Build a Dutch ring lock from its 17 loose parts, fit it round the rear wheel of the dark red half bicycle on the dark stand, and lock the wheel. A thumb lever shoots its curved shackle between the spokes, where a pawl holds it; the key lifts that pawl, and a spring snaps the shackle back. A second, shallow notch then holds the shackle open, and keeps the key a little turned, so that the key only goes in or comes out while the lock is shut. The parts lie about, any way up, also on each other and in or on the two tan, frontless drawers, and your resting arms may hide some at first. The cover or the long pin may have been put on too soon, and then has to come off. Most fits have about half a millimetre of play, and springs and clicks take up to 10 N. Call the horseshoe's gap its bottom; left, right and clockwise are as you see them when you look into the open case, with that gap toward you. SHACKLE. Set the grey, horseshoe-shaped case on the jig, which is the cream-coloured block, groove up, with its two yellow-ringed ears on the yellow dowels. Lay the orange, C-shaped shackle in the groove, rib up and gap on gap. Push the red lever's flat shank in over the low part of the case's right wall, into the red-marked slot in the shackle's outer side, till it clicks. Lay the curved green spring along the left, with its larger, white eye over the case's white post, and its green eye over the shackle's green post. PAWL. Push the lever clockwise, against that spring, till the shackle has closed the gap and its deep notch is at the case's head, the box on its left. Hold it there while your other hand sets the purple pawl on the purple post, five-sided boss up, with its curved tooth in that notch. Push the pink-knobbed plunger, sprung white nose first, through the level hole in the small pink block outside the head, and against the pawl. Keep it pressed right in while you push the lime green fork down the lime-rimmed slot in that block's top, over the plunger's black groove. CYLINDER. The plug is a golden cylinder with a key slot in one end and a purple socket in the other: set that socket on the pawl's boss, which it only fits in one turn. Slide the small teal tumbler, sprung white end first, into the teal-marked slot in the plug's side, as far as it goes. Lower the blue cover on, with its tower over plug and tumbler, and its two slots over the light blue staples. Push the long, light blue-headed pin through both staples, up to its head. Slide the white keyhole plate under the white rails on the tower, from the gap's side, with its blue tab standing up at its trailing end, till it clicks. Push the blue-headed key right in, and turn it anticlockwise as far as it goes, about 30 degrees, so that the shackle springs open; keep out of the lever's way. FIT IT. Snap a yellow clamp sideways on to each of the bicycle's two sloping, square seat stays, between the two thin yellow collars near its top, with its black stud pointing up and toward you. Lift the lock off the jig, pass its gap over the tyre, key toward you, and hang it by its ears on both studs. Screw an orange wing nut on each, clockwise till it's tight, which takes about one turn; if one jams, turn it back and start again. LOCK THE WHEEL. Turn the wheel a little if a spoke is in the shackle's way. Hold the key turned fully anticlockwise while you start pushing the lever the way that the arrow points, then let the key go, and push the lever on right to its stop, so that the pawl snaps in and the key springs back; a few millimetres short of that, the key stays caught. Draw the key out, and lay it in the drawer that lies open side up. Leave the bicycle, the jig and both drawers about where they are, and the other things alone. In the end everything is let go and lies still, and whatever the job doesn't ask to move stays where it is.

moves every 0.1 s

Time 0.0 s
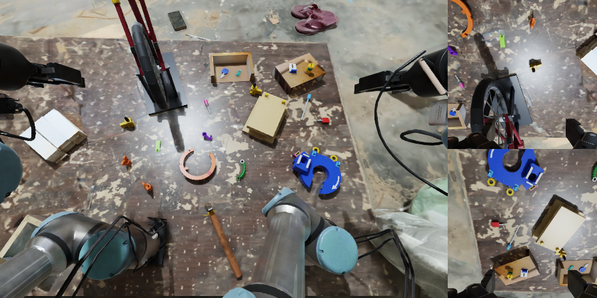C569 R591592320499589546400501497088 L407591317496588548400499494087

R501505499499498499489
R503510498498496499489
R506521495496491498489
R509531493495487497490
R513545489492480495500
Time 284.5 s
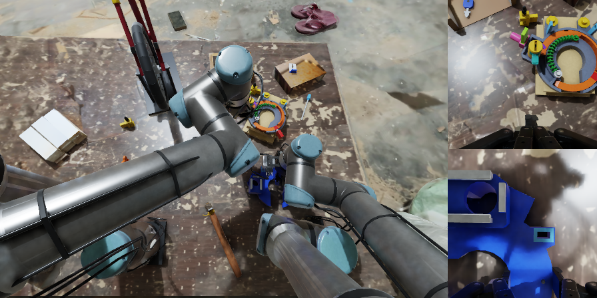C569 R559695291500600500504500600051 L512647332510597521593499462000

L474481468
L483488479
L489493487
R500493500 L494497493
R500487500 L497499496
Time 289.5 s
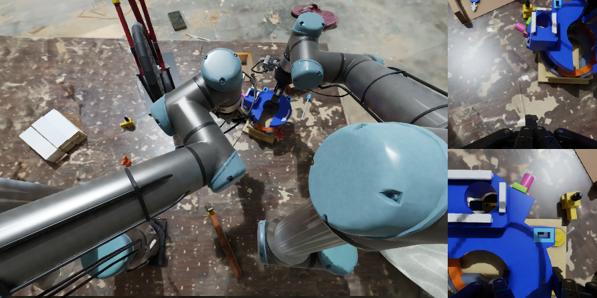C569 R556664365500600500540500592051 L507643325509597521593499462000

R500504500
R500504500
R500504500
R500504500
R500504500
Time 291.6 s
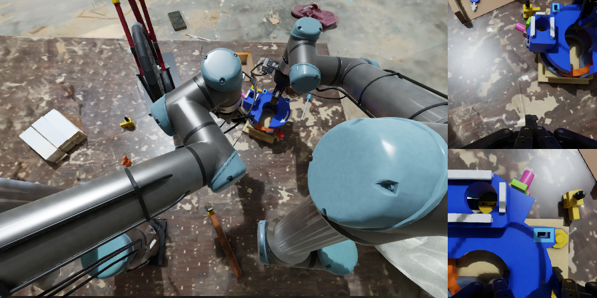C569 R556667365500600500540500592051 L507643325509597521593499462000

R500504500
R500504500
R500504500
R500504500
R500504500
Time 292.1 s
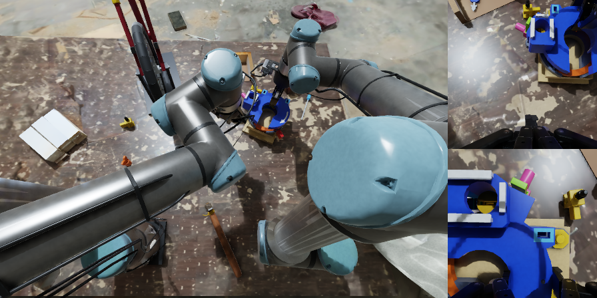C569 R556668365500600500540500592051 L507643325509597521593499462000

R500503500
R500502500
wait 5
R500502500
R500503500
R500504500
R500504500
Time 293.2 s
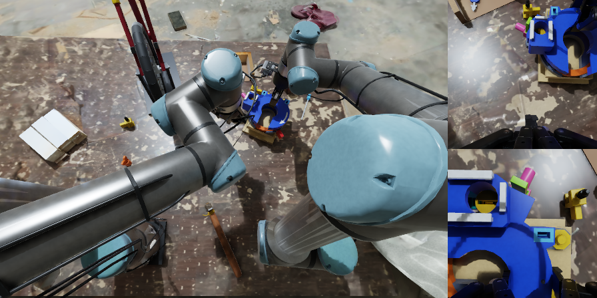C569 R556669365500600500540500592051 L507643325509597521593499462000

R500503500
R500503500
R500503500
R500504500
R500504500
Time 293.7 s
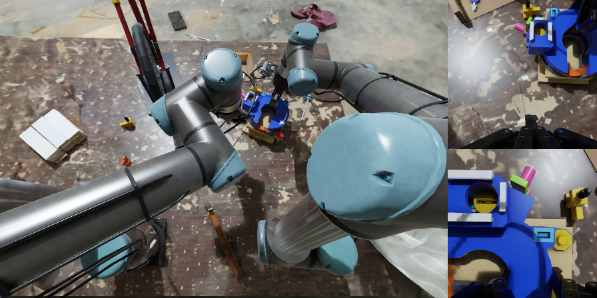C569 R556671365500600500540500592051 L507643325509597521593499462000

R500504500
R500503500
R500503501
R500503500
R500503501
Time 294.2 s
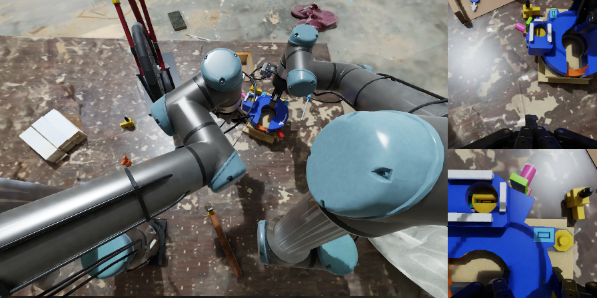C569 R556672365500600500540500592051 L507643325509597521593499462000

R500502500
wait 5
R500501500
R500502500501500501490
R500503500
R500503500
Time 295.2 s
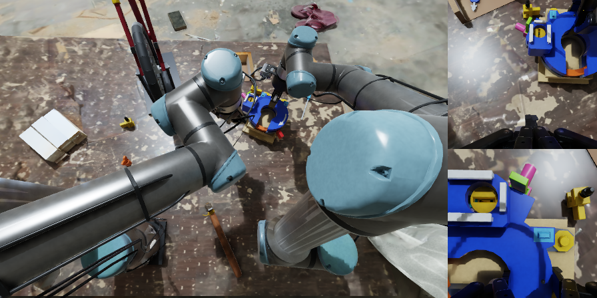C569 R556673365499600500540500592051 L507643325509597521593499462000

R500504500
R500504500
R500504501
R500504501
R500504500
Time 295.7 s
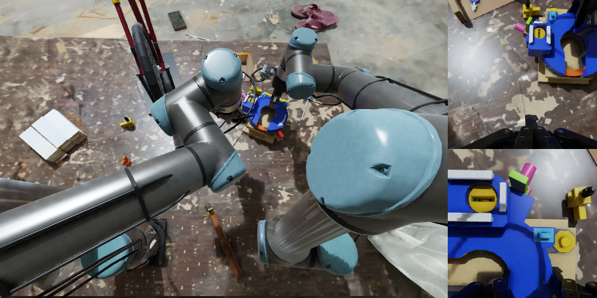C569 R556674365499600501540500591051 L507643325509597521593499462000

R500504500
R500504500
R500504500
R500503500
hold
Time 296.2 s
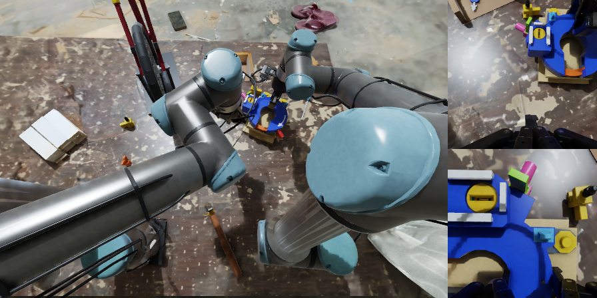C569 R556675365499600501540500591051 L507643325509597521593499462000

hold
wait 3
R500501500500500501514
R500501500500500501512
R500501500500500501512
R500501500500500501512
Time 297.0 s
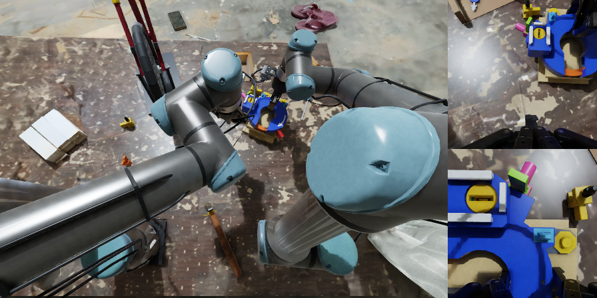C569 R556675365498600501541500591059 L507643325509597521593499462000

R500501500500500500508
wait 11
R501493500
R501487500
R501476500
R502466501
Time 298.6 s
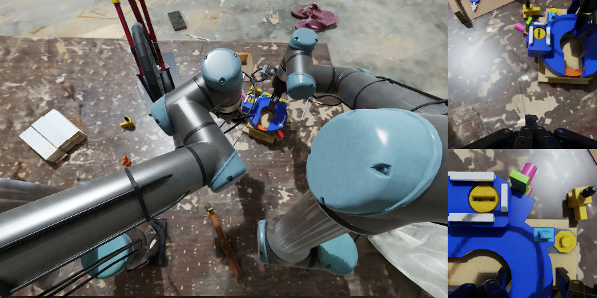C569 R556673365499600500540500591063 L507643325509597521593499462000

R505465502500497500478
R508466504500494500478
R514472507500488499478
R520478509501483499490
R529485513501476499493
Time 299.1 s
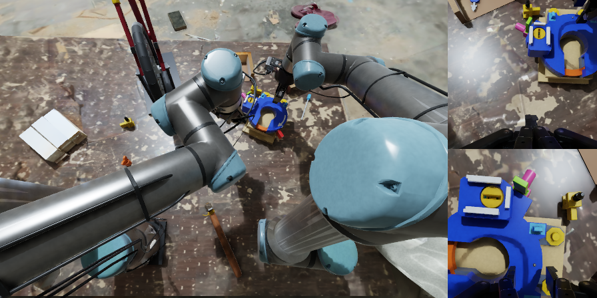C569 R558664366499600500532500595041 L507643325509597521593499462000

R537491517501469499500
R547495521501461499500
R554498524500455499500
R560500527500451499500
R563500528500448499500
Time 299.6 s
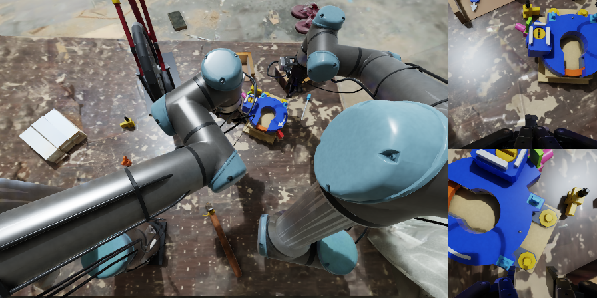C569 R572663373500600501492499600041 L507643325509597521593499462000

R565501529501446498500
R566501529501445498500
R566501529501445498500
R567501529501445498500
R563500528501448499500
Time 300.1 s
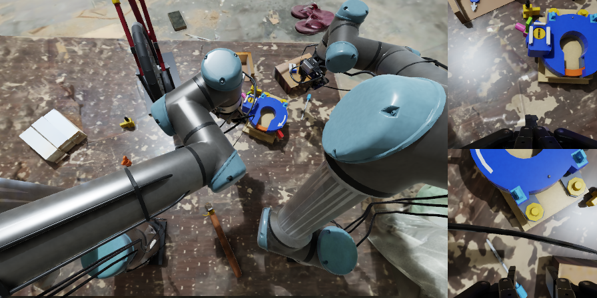C569 R591663382501600502439499579041 L507643325509597521593499462000

R560500526500451499500
R552500523500457499500
R545500520500463499500
R535500515500471499500
R527500512500478499500
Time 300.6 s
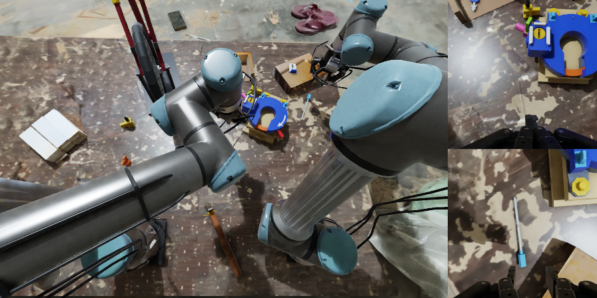C569 R606663388501600502411500546041 L507643325509597521593499462000

R518500508500486500500
R511500505500492500500
R507500503500496500500
R504500501
R502499501
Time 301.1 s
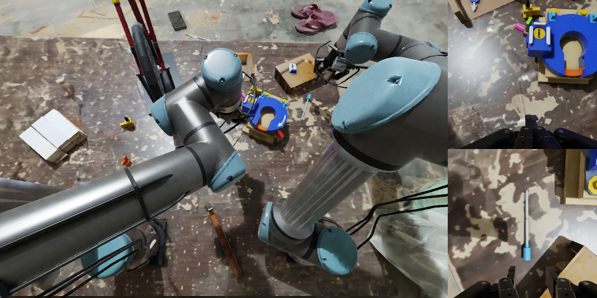C569 R609664390501600502407500538041 L507643325509597521593499462000

hold
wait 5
R500507500
R500514500
R500531500
R499545499
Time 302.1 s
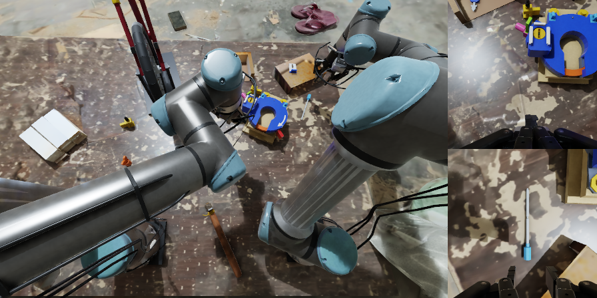C569 R610666390501600502407500538041 L507643325509597521593499462000

R499558499
R499566500
R500564500
R500559500
R500547500
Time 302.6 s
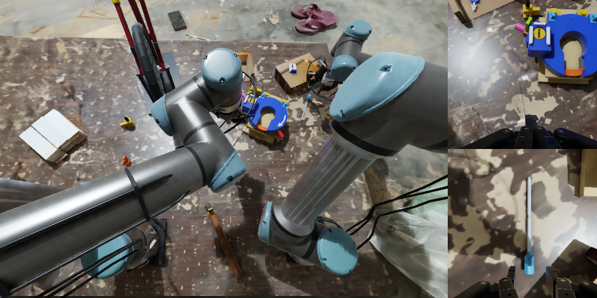C569 R610684391501600502407500538041 L507643325509597521593499462000

R499537500
R499528500
R499522499
R499515499
R499510499
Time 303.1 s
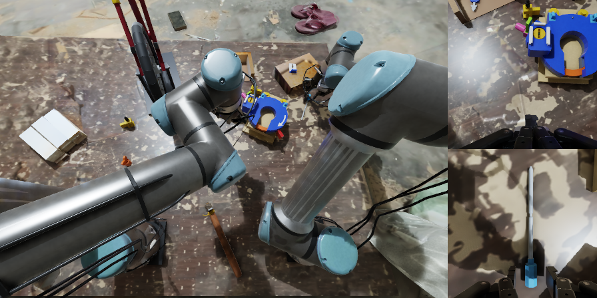C569 R610692391501600502407500538041 L507643325509597521593499462000

R499506499
R499503499
hold
hold
hold
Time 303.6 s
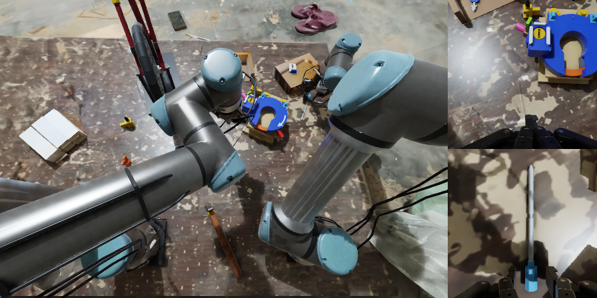C569 R610694390501600502407500538041 L507643325509597521593499462000

hold
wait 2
R501499501501500500460
R501499501501500500460
R501499501501500500460
hold
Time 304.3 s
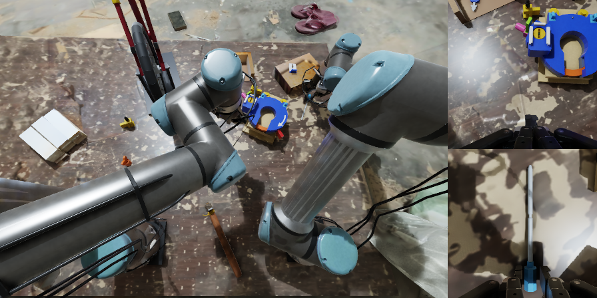C569 R609694390501600503407500538020 L507643325509597521593499462000

R501499500500500500475
R501500500500500500485
R500500500500500500485
R500500500500500500485
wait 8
R500493500
R500486500
R500472499
R500460498500502500490
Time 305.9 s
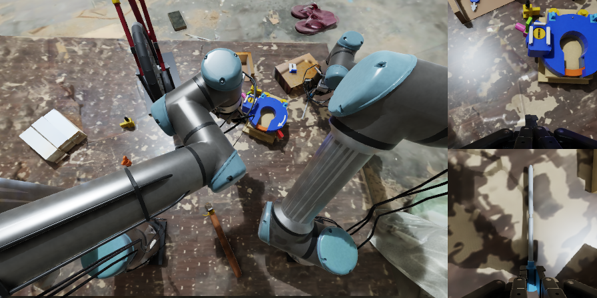C569 R610691390501600503408500538015 L507643325509597521593499462000

R499450493500507500490
R498443488500513500490
R497437480500521500490
R497433474500528501490
R497440471500532501490
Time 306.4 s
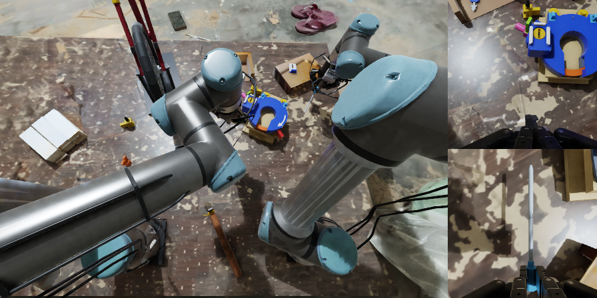C569 R609673386501600503414499551015 L507643325509597521593499462000

R496449468499533501490
R495464467499534501490
R495477467499534501490
R495487463499539501490
R494494458499544501490
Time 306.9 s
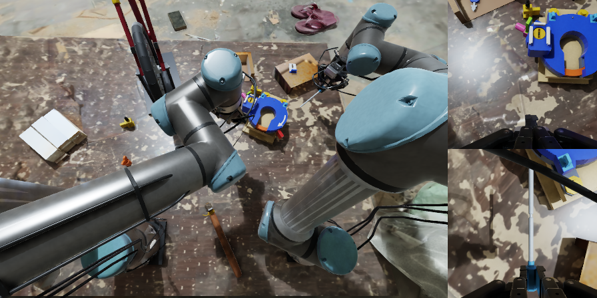C569 R608663377501600502438499578015 L507643325509597521593499462000

R493497453500550501490
R493499449500554501490
R492500447500557501490
R492500445500559501490
R492500447499557501490
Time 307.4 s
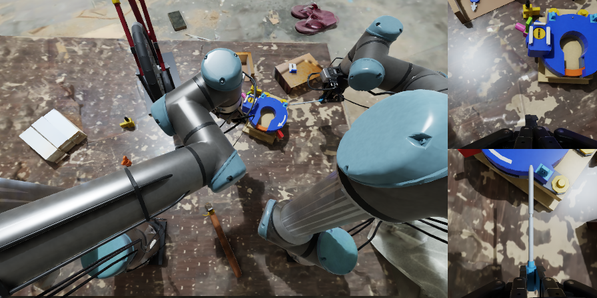C569 R606662361500600501489499599015 L507643325509597521593499462000

R492501449499554501490
R493503457499546501490
R494506463500539501490
R496512473500529501490
R497517481500521501490
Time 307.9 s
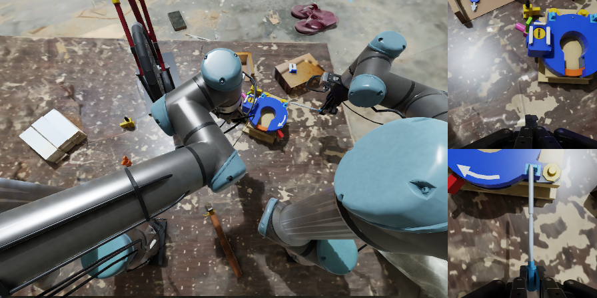C569 R604663349500600500534500594015 L507643325509597521593499462000

R499521488500513501490
R499524493500508500490
R500519497500504500490
R500514498
R500509499
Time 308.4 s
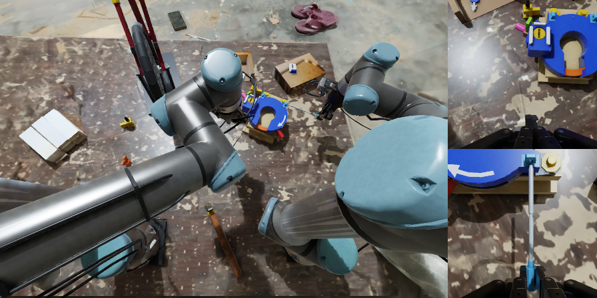C569 R603669347500600501541499591015 L507643325509597521593499462000

R500505499
R500503500
R500502500
hold
hold
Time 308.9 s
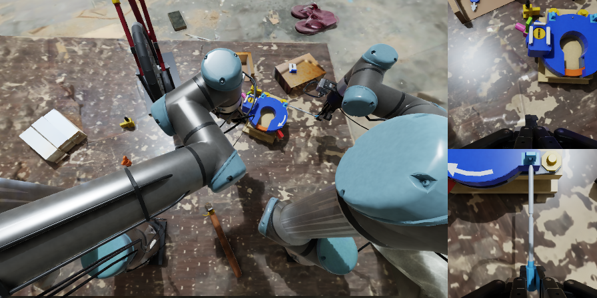C569 R603670347500600500542500591015 L507643325509597521593499462000

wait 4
R499500501
R497500502
R496500502
R495499503
R496499503
R496499503
R496499502
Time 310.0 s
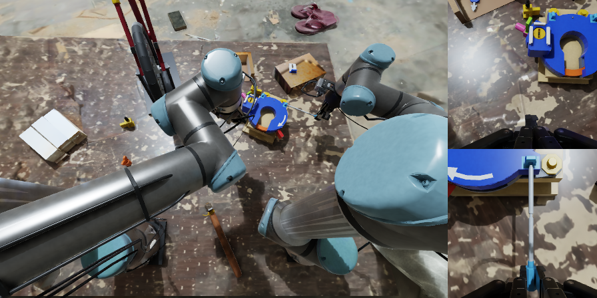C569 R602670347500600500542500591015 L507643325509597521593499462000

R497499502
R497500502
R497500502
R497500502
R497499502
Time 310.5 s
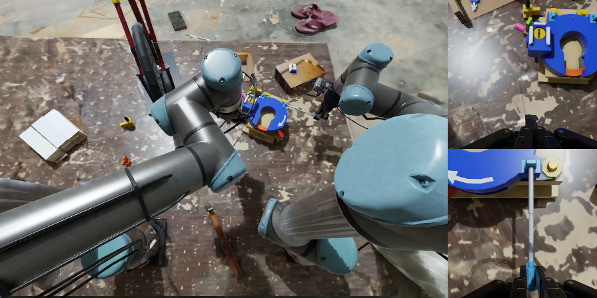C569 R601670348500600500542500591015 L507643325509597521593499462000

R497499503
R497499503
R497499502
R496500502
R497499502
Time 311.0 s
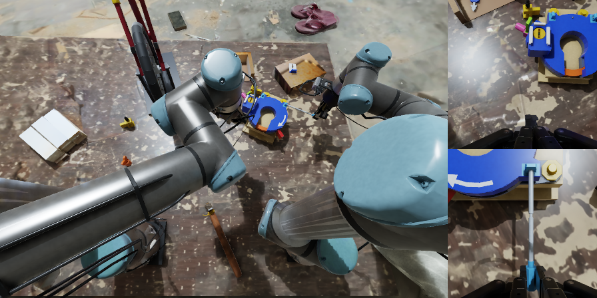C569 R600670348500600500542500591015 L507643325509597521593499462000

R497500502
R498500502
R499500501
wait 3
R495499503
R490499506
R485499508
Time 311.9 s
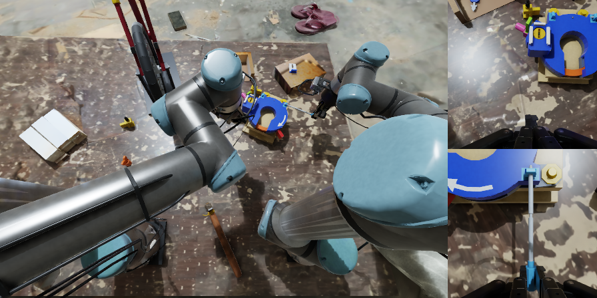C569 R598670349500600500542500591015 L507643325509597521593499462000

R482500509
R480500509
R479500509
R479500510
R478500510
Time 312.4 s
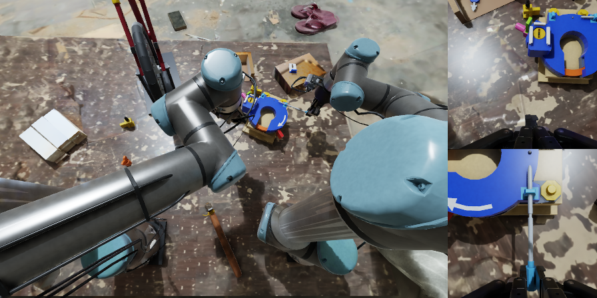C569 R593670352500600501542500591015 L507643325509597521593499462000

R478500510
R478500510
R479500510
R479500509
R484500507
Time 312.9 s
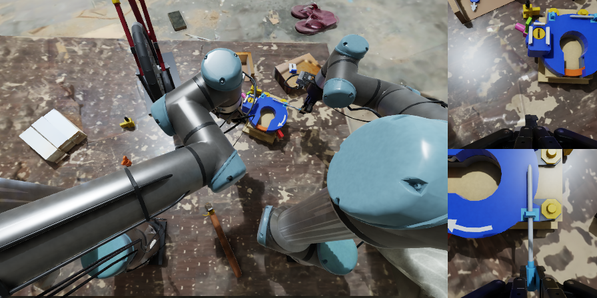C569 R586670355500600500542500591015 L507643325509597521593499462000

R485500507
R485500507
R486500506
R486500506
R487500506
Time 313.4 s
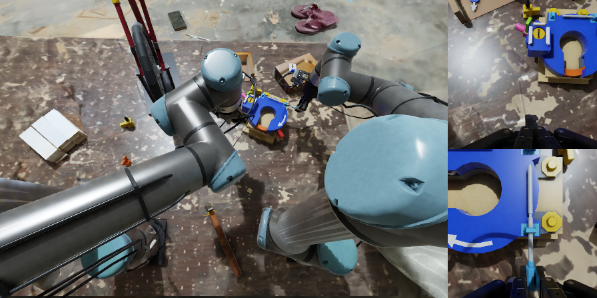C569 R582670357500600500542500591015 L507643325509597521593499462000

R488500506
R489500505
R490500505
R491499504
R492499504
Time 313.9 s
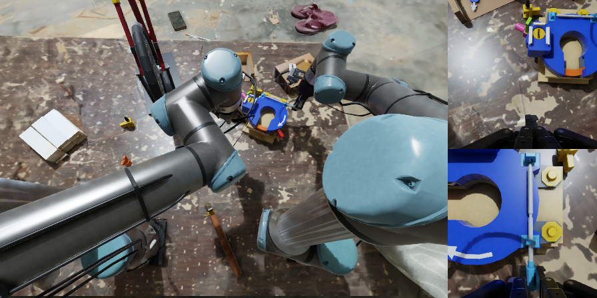C569 R579670358500600500542500591015 L507643325509597521593499462000

R492499504
R493500503
R493500503
R495500502
R495500502
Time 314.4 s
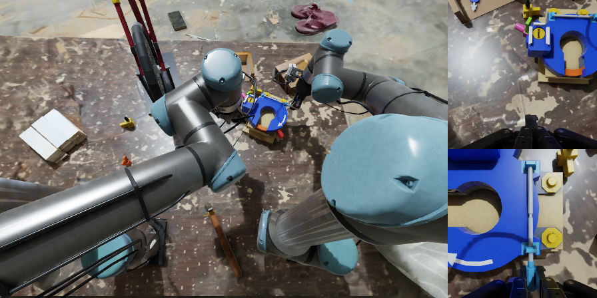C569 R577670359500600500542500591015 L507643325509597521593499462000

R496500502
R496500502
R496500502
R496500502
R496500502
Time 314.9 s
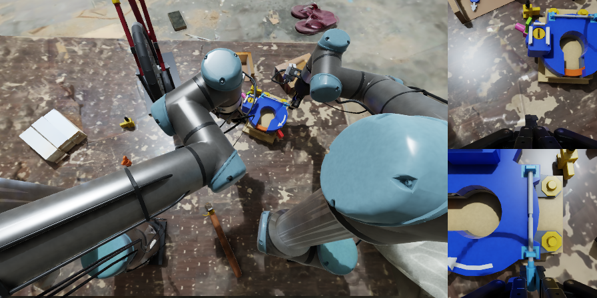C569 R575670360500600500542500591015 L507643325509597521593499462000

R496500502
R496500502
R497499501
R497499501
R497499501
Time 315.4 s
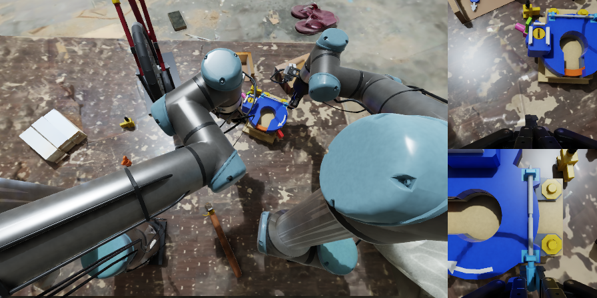C569 R574670360500600500542500591015 L507643325509597521593499462000

R497499502
R497500502
R497500502
R497500501
R497500501
R498500501
R498500501
R498499501
R498499501
R498499501
R498499501
R498500501
R498500501
R498500501
R498500501
R498499501
R498499501
hold
R499499500
R500499500
R500499500500500500514
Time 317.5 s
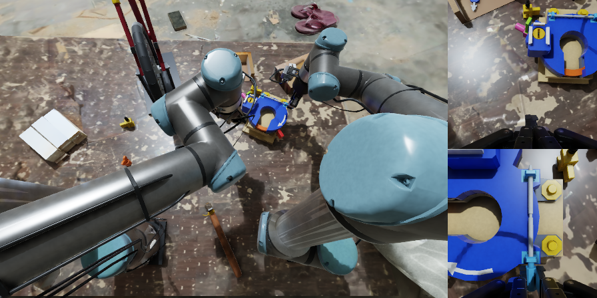C569 R574670360500600500542500591015 L507643325509597521593499462000

R500499500500500500512
R500499500500500500512
R500499500500500500512
R500500500500500500505
hold
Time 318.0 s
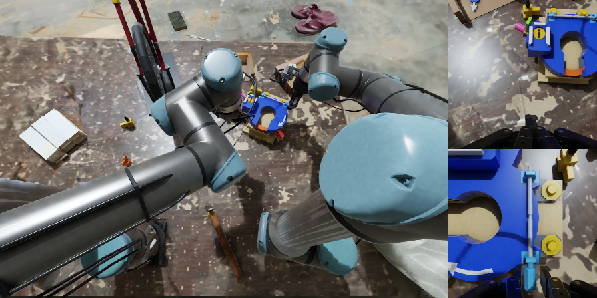C569 R574670360500600500542500591027 L507643325509597521593499462000

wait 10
R500493500
R500486500
R500476501
R501468503500501500500
R502469508500504500525
R503471512500507500525
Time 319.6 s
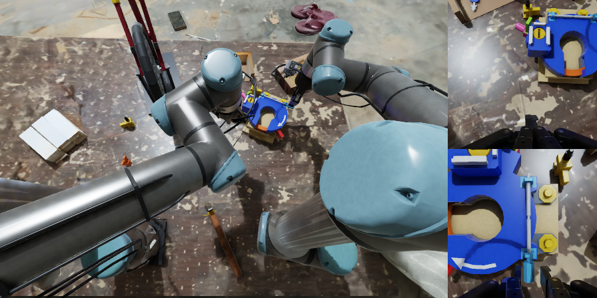C569 R574663361500600500543500590027 L507643325509597521593499462000

R506479522500513500525
R508486530500518500524
R512493544500526500510
R515498555500533500500
R519502569500541500500
